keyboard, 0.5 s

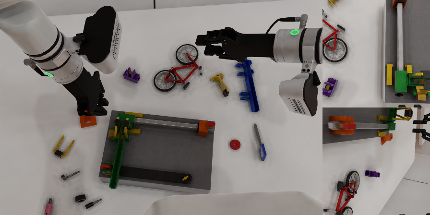R 89 570 400, -81 48 34, -51 -86 0, 32. L -117 630 298, 25 97 -3, -8 -1 -100, 14. Camera 753, 0 91 43, 100 0 0

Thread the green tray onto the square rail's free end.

L> d3 f26 w2 i1 e2 l1 x1
